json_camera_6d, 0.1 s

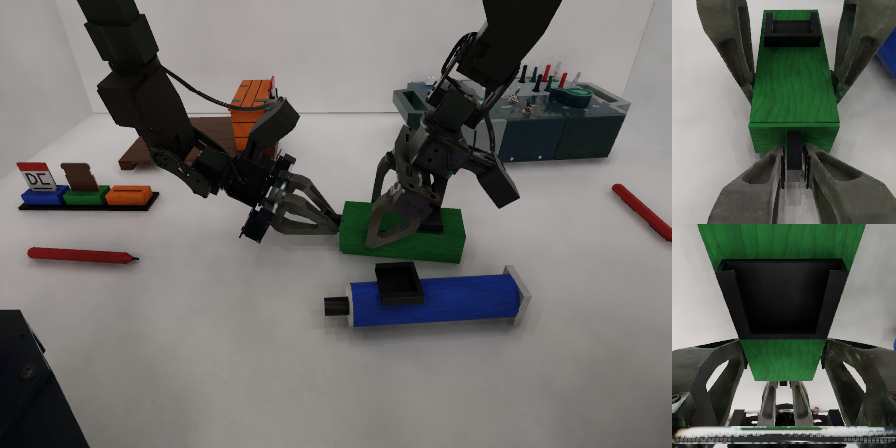R 49 -1 493, -41 69 59, -14 59 -79, 59. L -8 -1 503, 88 43 21, -10 59 -80, 10. Camera 324, -1 -80 -60
{"right": {"position": [0.049, -0.001, 0.493], "rotation": [0.900, 0.412, 0.143, -0.144, 0.590, -0.794], "gripper": 0.059}, "left": {"position": [-0.008, -0.001, 0.503], "rotation": [0.472, -0.679, -0.562, -0.099, 0.593, -0.799], "gripper": 0.010}}

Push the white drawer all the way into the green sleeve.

{"right": {"position": [0.049, -0.002, 0.487], "rotation": [0.899, 0.413, 0.144, -0.144, 0.590, -0.795], "gripper": 0.068}, "left": {"position": [-0.012, -0.004, 0.501], "rotation": [0.472, -0.676, -0.566, -0.105, 0.595, -0.797], "gripper": 0.022}}
